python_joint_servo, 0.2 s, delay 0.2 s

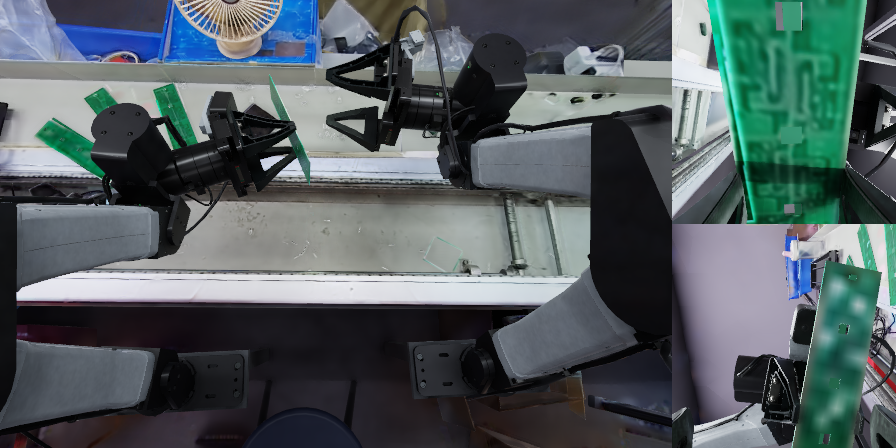R joints 7 105 44 61 -75 91, 353 -20 308, 14 99 0, 0 0 -100, 87. L joints -5 95 26 61 66 -94, 313 49 273, 33 -94 -6, 20 1 98, 46. Camera 57 5 682, 31 -4 -95, -4 -100 3
right.servo_j([0.130, 1.833, 0.763, 1.073, -1.302, 1.581])
right.gripper.move(0.087)
left.servo_j([-0.085, 1.654, 0.449, 1.071, 1.153, -1.639])
left.gripper.move(0.046)

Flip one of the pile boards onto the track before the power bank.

right.gripper.move(0.088)
left.servo_j([-0.113, 1.733, 0.480, 1.416, 1.237, -1.724])
left.gripper.move(0.041)
